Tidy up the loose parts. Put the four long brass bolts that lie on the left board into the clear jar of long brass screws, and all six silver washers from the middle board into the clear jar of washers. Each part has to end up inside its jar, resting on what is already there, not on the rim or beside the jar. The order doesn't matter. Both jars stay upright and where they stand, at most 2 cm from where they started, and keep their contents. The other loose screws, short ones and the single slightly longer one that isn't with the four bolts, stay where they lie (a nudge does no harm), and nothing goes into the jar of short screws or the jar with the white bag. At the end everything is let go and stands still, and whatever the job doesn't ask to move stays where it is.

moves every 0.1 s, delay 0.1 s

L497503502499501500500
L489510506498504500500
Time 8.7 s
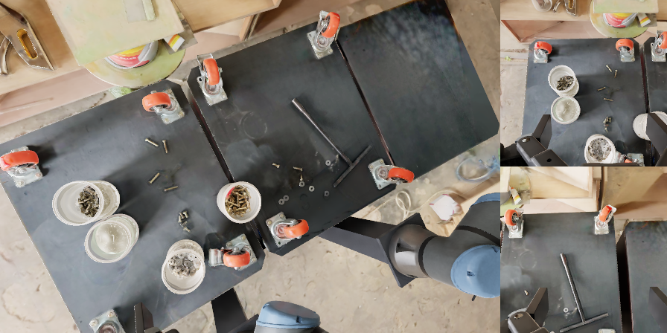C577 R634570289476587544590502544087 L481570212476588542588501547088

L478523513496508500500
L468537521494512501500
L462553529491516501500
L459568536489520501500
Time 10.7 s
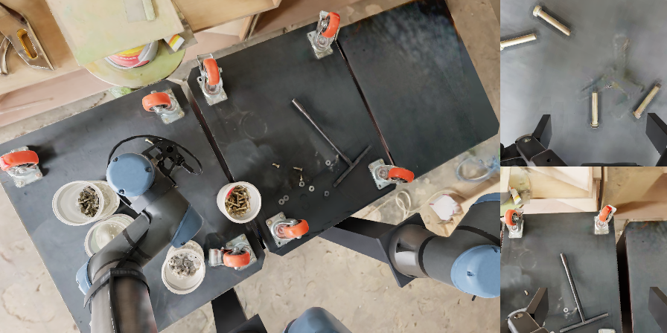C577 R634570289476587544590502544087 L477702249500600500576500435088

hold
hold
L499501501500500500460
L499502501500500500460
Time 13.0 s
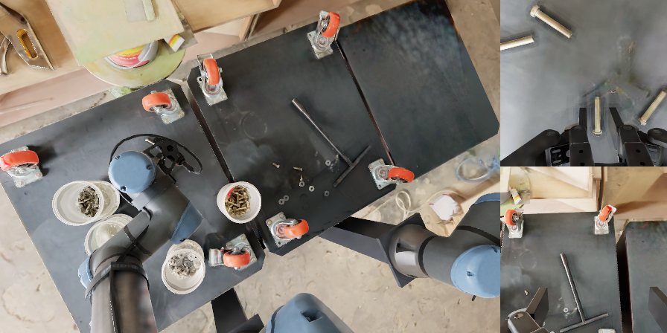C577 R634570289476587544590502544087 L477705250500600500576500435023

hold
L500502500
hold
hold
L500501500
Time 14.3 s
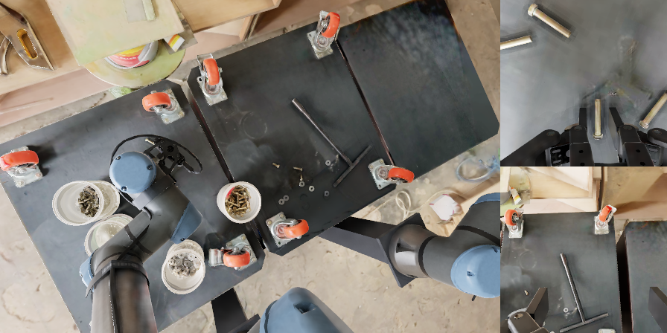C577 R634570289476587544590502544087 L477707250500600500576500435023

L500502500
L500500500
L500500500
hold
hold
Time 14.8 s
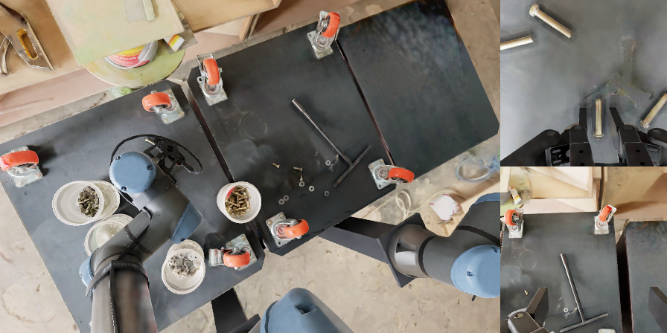C577 R634570289476587544590502544087 L477707250500600500576500435023

hold
hold
L500500500500500500477
L500500500501499500477
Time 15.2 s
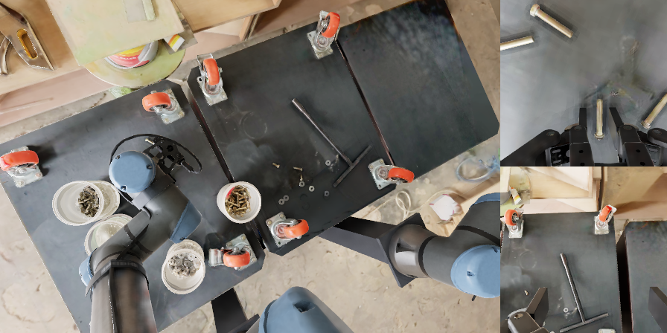C577 R634570289476587544590502544087 L477707250500600500576500435023

L500500500501499500479
L500500499500500500495
L501490499
L501480499
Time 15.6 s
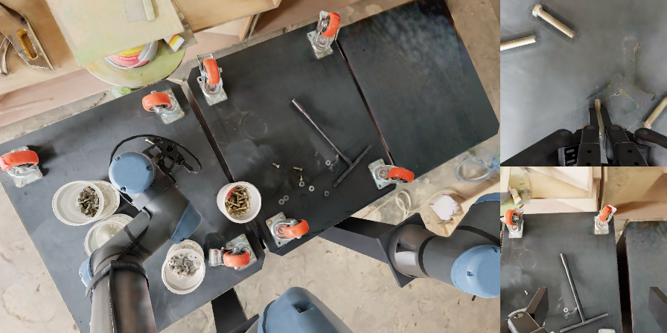C577 R634570289476587544590502544087 L477707250500600500576500435005

L506460499
L511449497
L523442493501492500496
L531444491501484500496
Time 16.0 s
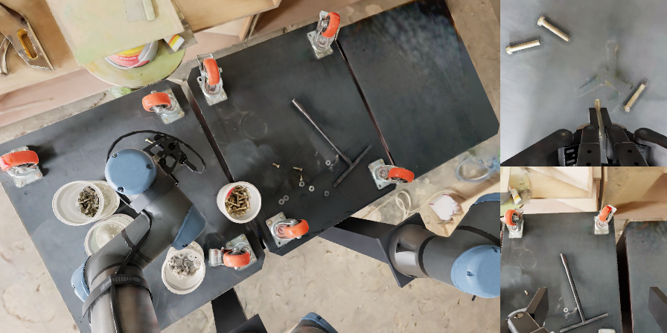C577 R634570289476587544590502544087 L479693249500600500576500435005

L542448488500478500496
L546451488500478500496
L551457486500478500496
L552460485500478500496
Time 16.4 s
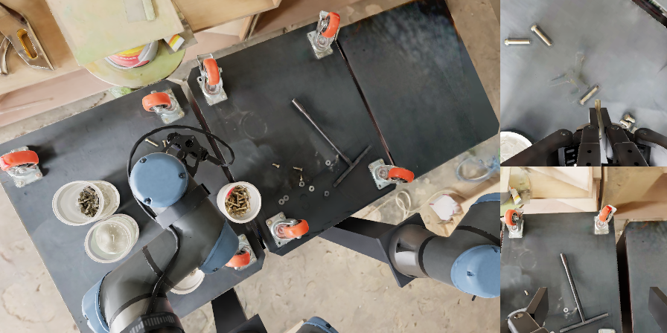C577 R634570289476587544590502544087 L494674245500600500590500457005

L554462485500478500496
L554462485500478500496
L534476490500486501496
L515490495500495501496
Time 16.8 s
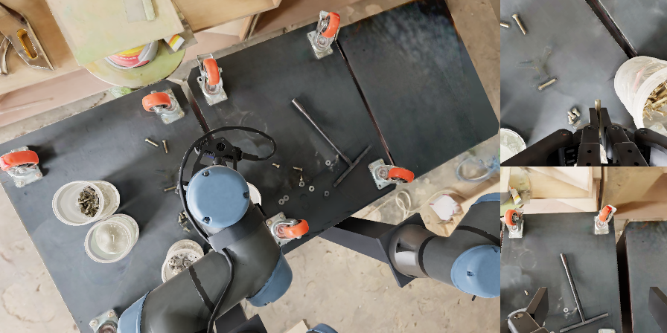C577 R634570289476587544590502544087 L513661240500600500599500483005

hold
hold
hold
hold
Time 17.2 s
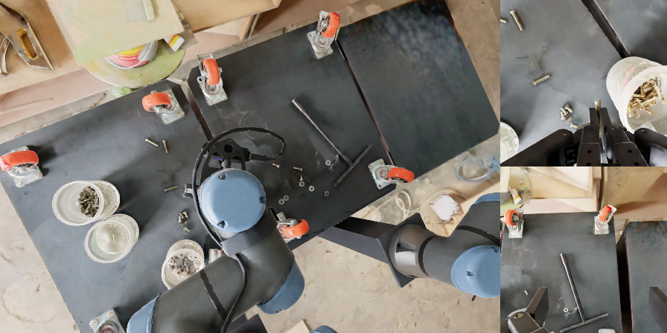C577 R634570289476587544590502544087 L515659240500600500599500485005

L513503498500497500496
L541511491500492499496
L565517483500487499496
L560516481500488500496
L532508489500493500496
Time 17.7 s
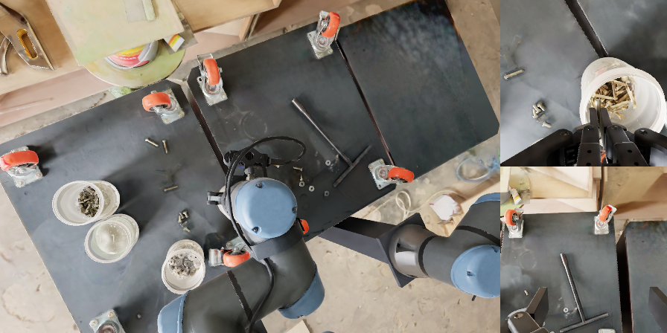C577 R634570289476587544590502544087 L530663236500600500600500495005

L508502497
hold
hold
hold
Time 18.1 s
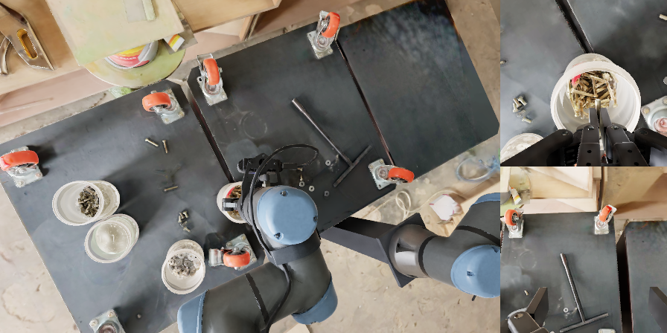C577 R634570289476587544590502544087 L535665234500600500600500499005

L500506500
L500512500
L500517500
L500517500
L500517499
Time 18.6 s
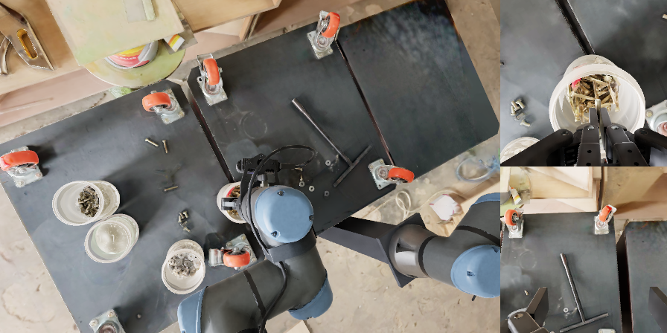C577 R634570289476587544590502544087 L535669234500600500600500499005

L501513499
L501513499
L501514499
L501518499
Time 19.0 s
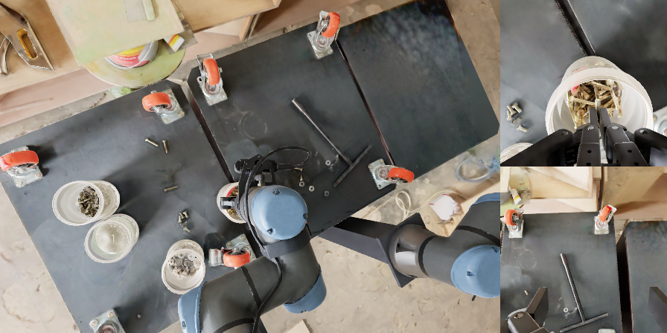C577 R634570289476587544590502544087 L535673234500600500600500499005

L501518499
L500518499
L501513499
L501507499500500500514
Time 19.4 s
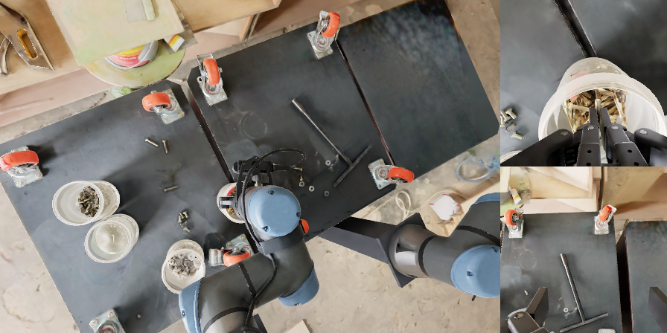C577 R634570289476587544590502544087 L535679234500600500600500499005

L501501499500500500505
L500500499500500500505
L500500499500500500494
L500489500
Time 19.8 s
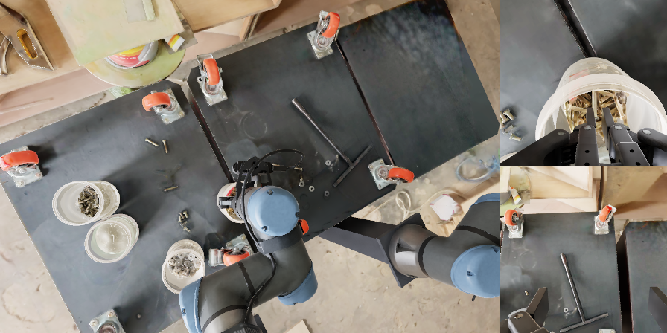C577 R634570289476587544590502544087 L535680234500600500600500499009

L500477500
L498457502500500500514
L495447504500500500514
L483442512500492500512
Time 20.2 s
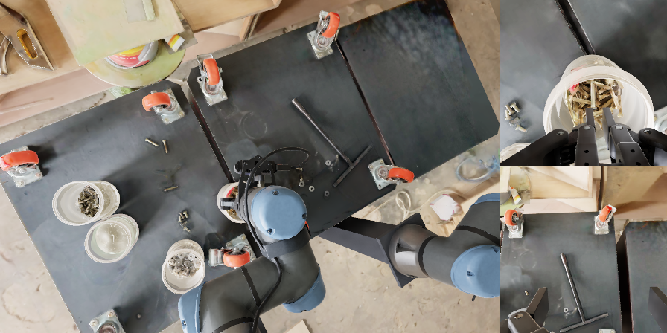C577 R634570289476587544590502544087 L535671234500600500600500499017

L473445519500484500500
L478466515500486500500
L490485507500494501500
hold
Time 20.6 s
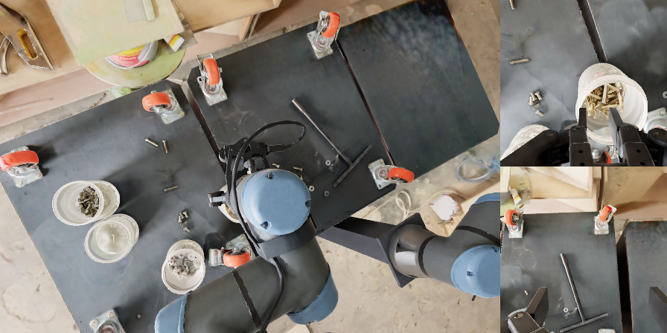C577 R634570289476587544590502544087 L528654239500600500599500513023

hold
L496502504500498500500
L486507516500492500500
L470516533501483500500
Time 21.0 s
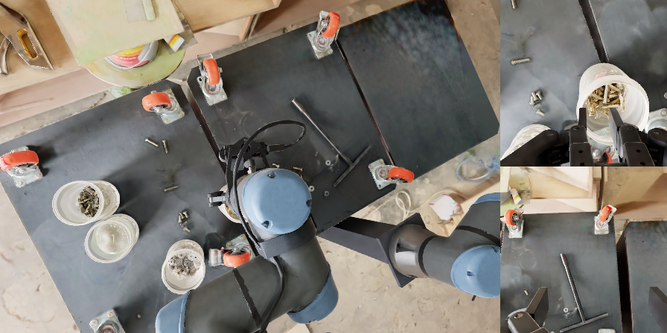C577 R634570289476587544590502544087 L527655240500600499599500514023

L454528547501475500500
L441541554500470500500
L431553556500466500500
L426564553500464500500
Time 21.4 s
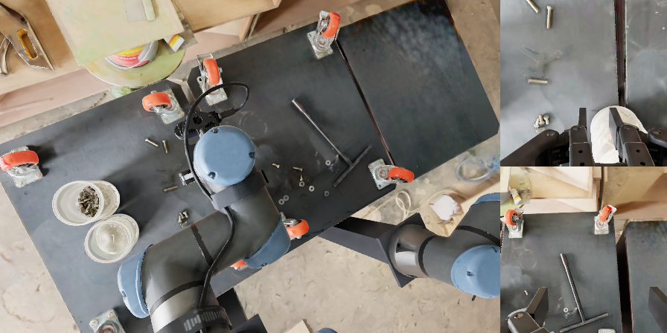C577 R634570289476587544590502544087 L510666256500600500590500544023

L426571546500464500500
L431573537500466499500
L441569527500471500500
L454558518500477500500
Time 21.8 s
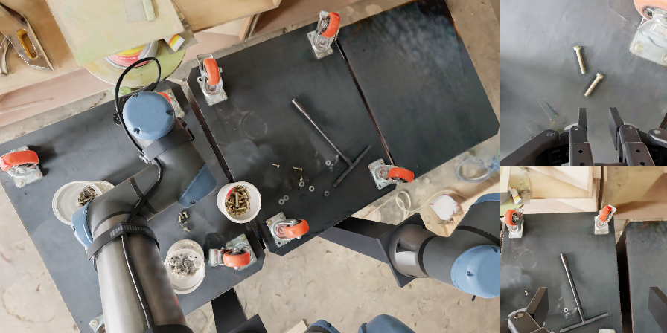C577 R634570289476587544590502544087 L484691272500600500562500578023

L472538510500486500500
L487517504500493500500
L497504501
hold
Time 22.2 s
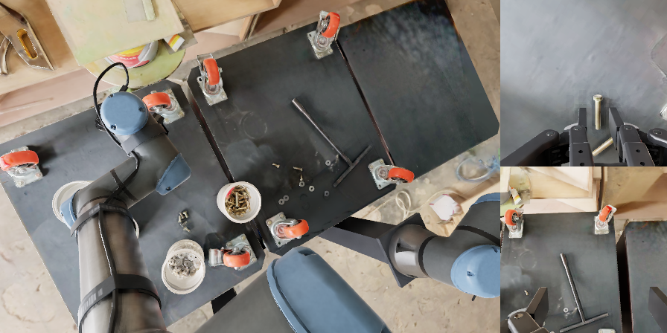C577 R634570289476587544590502544087 L474703276500600500548500588023

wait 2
L501503500
L501505500
L501507500
L501508500
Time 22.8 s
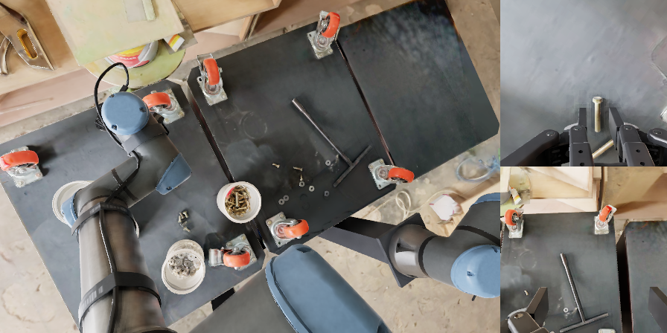C577 R634570289476587544590502544087 L474704276500600500548500588023

L501506500
L500505500
L500502500500500500477
L500501500500499500477
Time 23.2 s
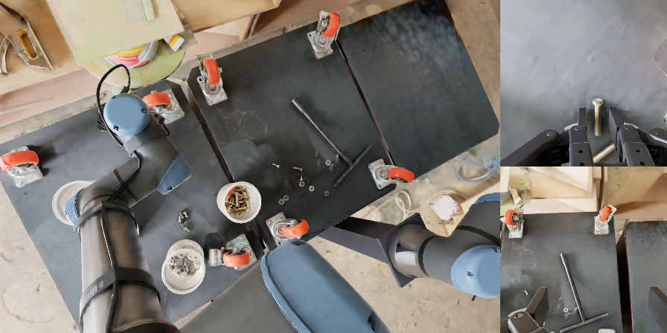C577 R634570289476587544590502544087 L474706276500600500548500588022

L500500500500500500479
L500500499500500500495
L500490499500501500495
L500480500500500500495
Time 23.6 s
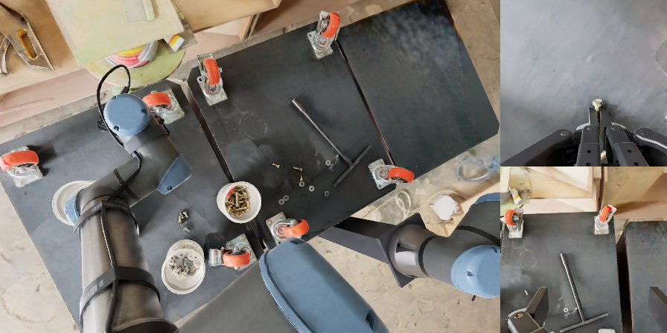C577 R634570289476587544590502544087 L474706276500600500548500588005

L502460496
L504448492
L510439482500504500495
L514440475500509500495
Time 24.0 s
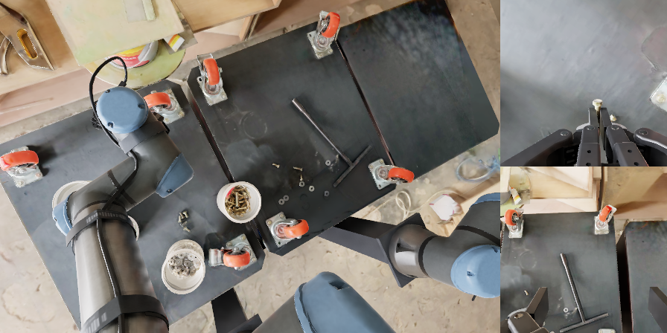C577 R634570289476587544590502544087 L476692274500600500548500587005

L519445466500512500495
L521450462500512500495
L525455456500512500496
L527458454500513500496
